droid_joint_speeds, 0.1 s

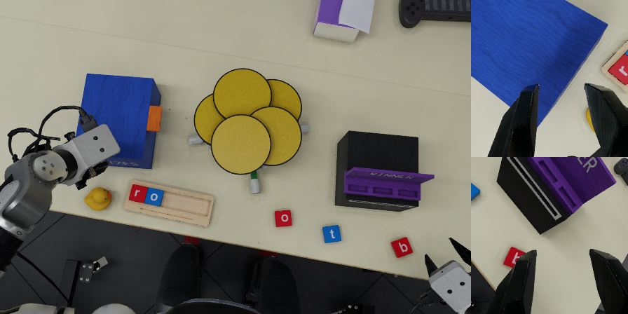R joints 50 -61 -56 -15 28 -3 54, 197 -331 151, 74 28 -62, 64 -57 51, 43. L joints -79 106 -73 -21 -55 43 -35, 277 267 130, 45 -15 -88, -76 -59 -28, 37. Camera 134 -1 846, 24 4 -97, 16 -99 0

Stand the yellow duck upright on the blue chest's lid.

[0.00, 0.00, 0.00, 0.00, 0.00, 0.00, 0.00, 0.48, 0.17, 0.10, -0.17, 0.34, 0.27, -0.50, -0.84, 0.55]
